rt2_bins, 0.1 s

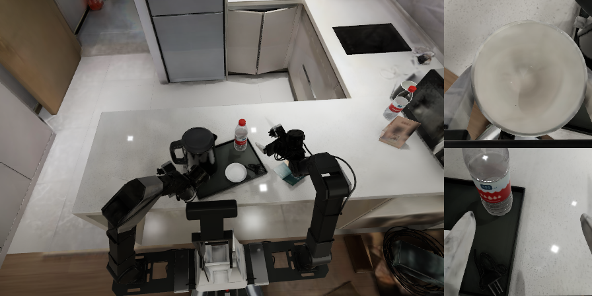R 466 -237 174, 79 43 -44, 47 -88 0, 95. L 310 170 136, 56 37 -74, 53 -85 -2, 90. Camera -107 -22 1022, 54 -1 -84, -6 -100 -2

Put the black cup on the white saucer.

0 128 128 128 128 129 129 12 126 116 128 128 128 116 132
